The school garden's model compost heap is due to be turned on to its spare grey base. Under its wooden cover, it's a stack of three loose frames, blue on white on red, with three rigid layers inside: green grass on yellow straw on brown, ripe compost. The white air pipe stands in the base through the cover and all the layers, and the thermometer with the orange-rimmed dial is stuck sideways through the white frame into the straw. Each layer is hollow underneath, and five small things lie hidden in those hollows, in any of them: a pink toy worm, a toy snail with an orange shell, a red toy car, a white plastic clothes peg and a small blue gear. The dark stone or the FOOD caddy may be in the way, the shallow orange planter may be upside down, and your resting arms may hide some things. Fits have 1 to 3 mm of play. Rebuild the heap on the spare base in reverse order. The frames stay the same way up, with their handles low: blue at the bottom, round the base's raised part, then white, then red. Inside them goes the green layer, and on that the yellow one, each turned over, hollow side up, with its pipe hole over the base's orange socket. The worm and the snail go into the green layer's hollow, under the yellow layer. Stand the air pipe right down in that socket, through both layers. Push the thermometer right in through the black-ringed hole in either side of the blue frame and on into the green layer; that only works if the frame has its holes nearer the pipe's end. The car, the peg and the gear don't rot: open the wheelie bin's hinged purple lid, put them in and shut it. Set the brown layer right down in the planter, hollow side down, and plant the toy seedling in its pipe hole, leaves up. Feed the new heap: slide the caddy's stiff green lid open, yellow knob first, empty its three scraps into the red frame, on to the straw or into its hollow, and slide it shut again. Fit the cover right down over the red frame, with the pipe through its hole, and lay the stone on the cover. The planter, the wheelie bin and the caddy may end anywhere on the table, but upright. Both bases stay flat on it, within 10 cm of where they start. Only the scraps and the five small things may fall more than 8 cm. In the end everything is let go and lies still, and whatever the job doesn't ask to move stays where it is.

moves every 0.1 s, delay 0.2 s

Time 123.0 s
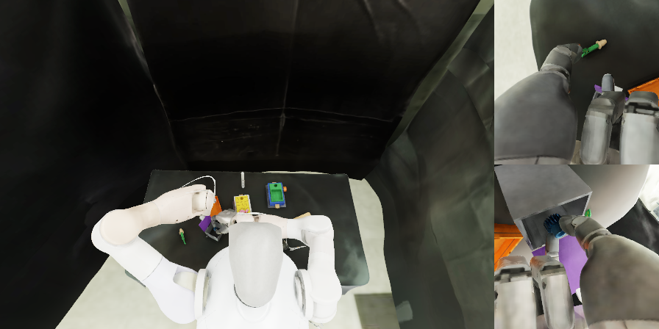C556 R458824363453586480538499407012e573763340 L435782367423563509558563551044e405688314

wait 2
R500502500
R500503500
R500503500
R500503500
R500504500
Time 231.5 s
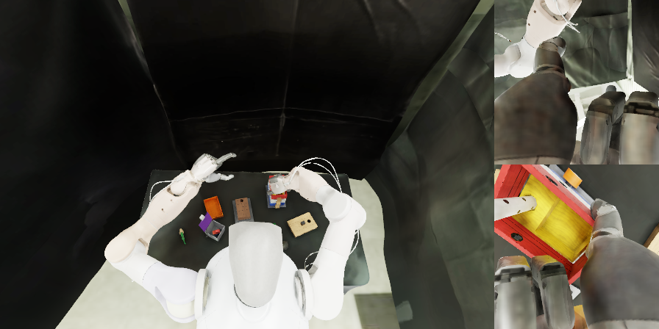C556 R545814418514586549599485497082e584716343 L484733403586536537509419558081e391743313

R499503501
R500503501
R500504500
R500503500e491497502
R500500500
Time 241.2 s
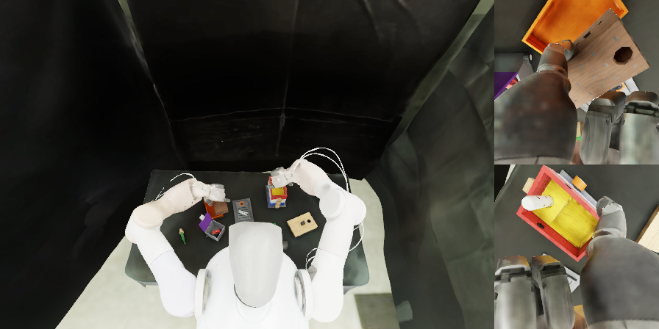C556 R545799420514586550599486497092e579705341 L454825402491596526593499536064e407728334

hold
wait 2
L500502499
L499503499501501499490
L499504500
L499504500e507492507
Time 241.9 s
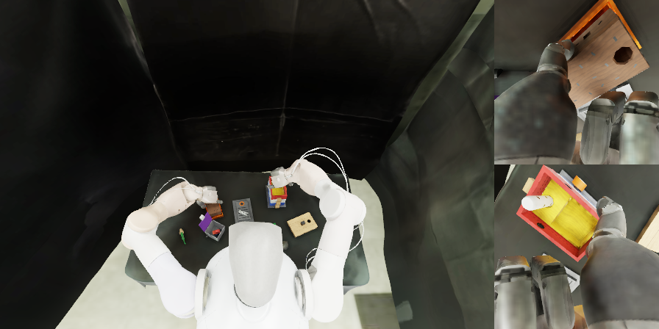C556 R545799420514586550599486497092e579705341 L452826402492596526593498537064e404730331

L501504500e509490509
L501502502
L500503500
L500504500
L500504500e506496505
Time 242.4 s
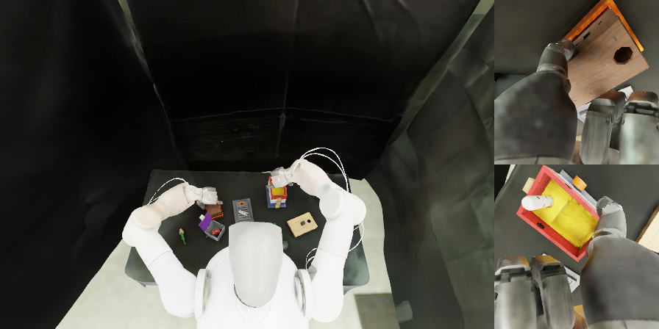C556 R545799420514586550599486497093e579705341 L452828402492596527593498537064e407729333

L500504500e507494506
L500503501
L500503500
L500504500
L500504500
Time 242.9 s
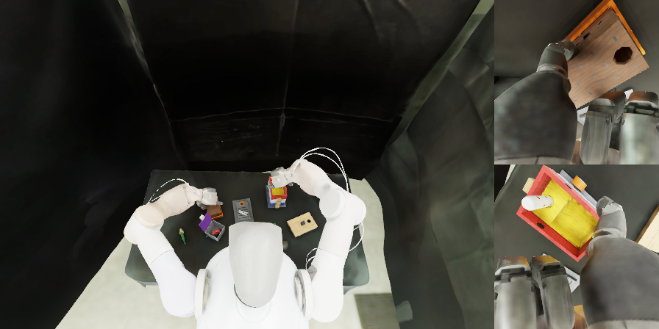C556 R545799420514586550599486497093e579705341 L452830402492596526593498537064e408728335

L501504500
L500504500e506497505
L500504500e507497505
L501502501
hold
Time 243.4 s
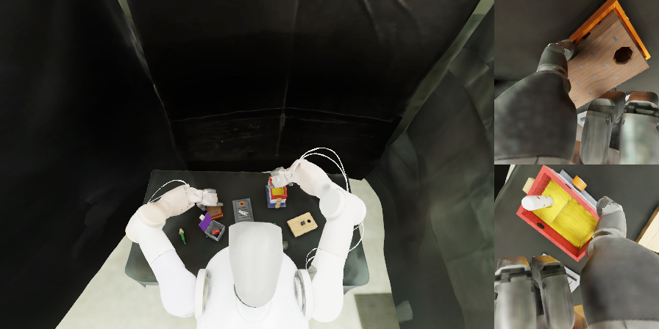C556 R545799420514586550599486497093e579705341 L452832402492596526593498537064e410728336

L500500500
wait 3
L500500500500500500514
L500499500500500500506
L499499501500500500512
L499500501500500500509
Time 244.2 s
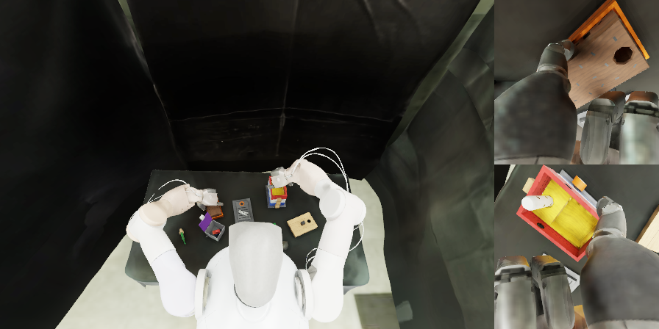C556 R545799420514586550599486497093e579705341 L452832402492596527593498537066e410728336

L499500501500500500513
L498500502500500500510
L499497501500500500505e505494503
L501494500e504491503
L501490502
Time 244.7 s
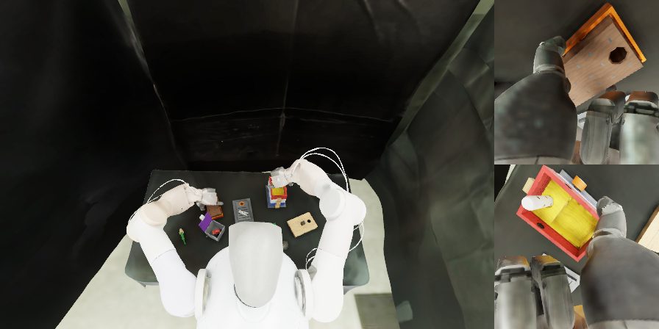C556 R545799420514586550599486497093e579705341 L451832403492596526593498537081e410727336

L500490500
L499485500
L499481500
L500477501
L500475500e499480496
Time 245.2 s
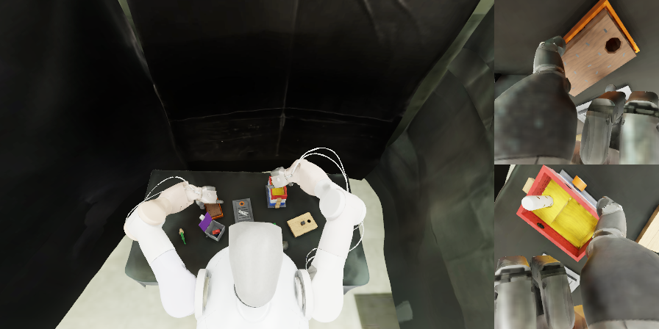C556 R545799420514586550599486497093e579705341 L451825403492596527593497537081e410722336

L499485501e501486499
L500495501
hold
hold
hold
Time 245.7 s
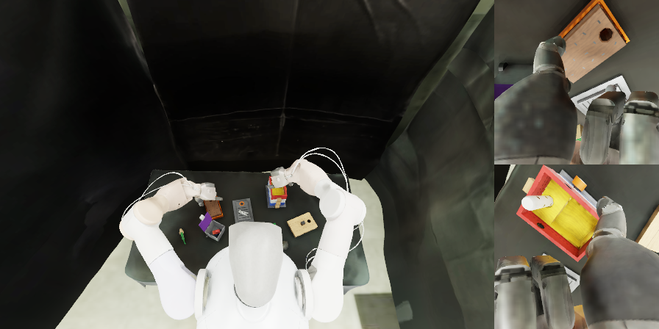C556 R545799420514586550599486497093e579705341 L451818403492596527593497537081e409718335

hold
L505501500499498498500e500502501
L521503501499493494500e500508501
L539505502498486489500e499515502
L550506501495479485500e499521502
L554506498492475484500e498525501
L553505494489474485500e498528499
L547503490486474486500e498528498
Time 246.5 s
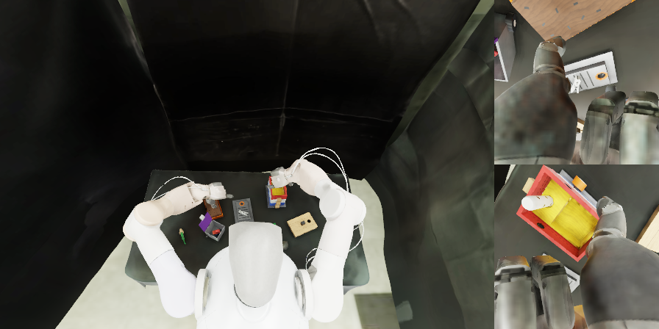C556 R545799420514586550599486497093e579705341 L472820403506598519575484564081e409726335

L540502486484475488500e498527496
L531502484484478492500e498525495
L524501483485483494500e498522495
L516500486488489496500e498516495
L508500491493494498500e499509497
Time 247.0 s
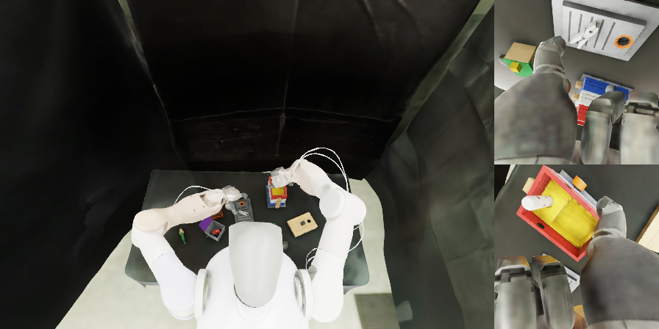C556 R545799420514586550599486497093e579705341 L492821396521598496538496592081e408738333

L503500496498497499500e499503499
hold
hold
hold
hold
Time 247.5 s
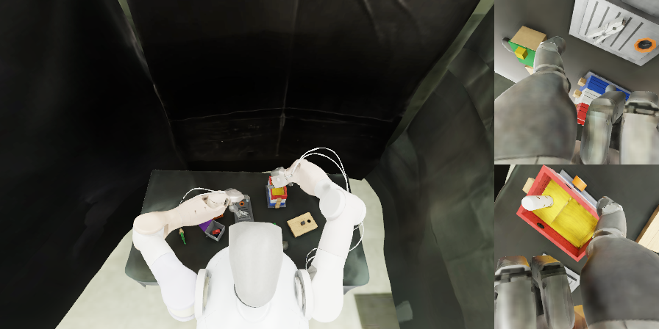C556 R545799420514586550599486497093e579705341 L494821393523597491533501594081e408743333

L500511501e504506501
L500533501e509518503
L501538498e511521502
L501519497e506511501
L501503499
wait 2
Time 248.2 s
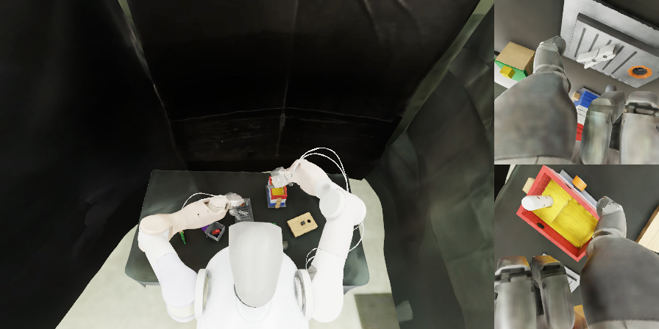C556 R545799420514586550599486497093e579705341 L494832393523597491532501595081e410748333

hold
L500501500500501500460
L499502501500501500460
L499502500500500500471
L499503500500500500489
L498504501
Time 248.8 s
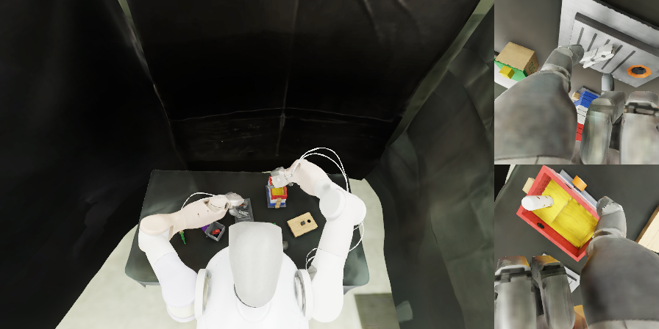C556 R545799420514586550599486497093e579705341 L494832394523597491533501594034e411748333

L498504500
L498503500
L499504500
L500505499
L500505499
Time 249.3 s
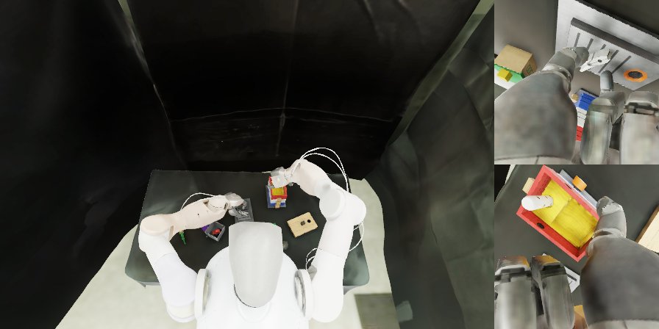C556 R545799420514586550599486497093e579705341 L493834394523597491533501594029e411748333

L500504500
L500504500
L500504499
L500503499
L500503499
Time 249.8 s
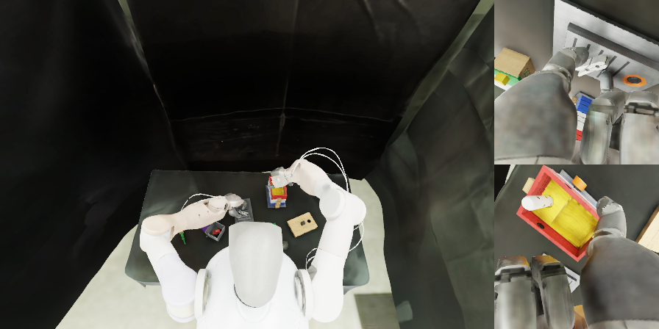C556 R545799420514586550599486497093e579705341 L493836394523597491533501594029e412749333

L500500500
hold
hold
hold
hold
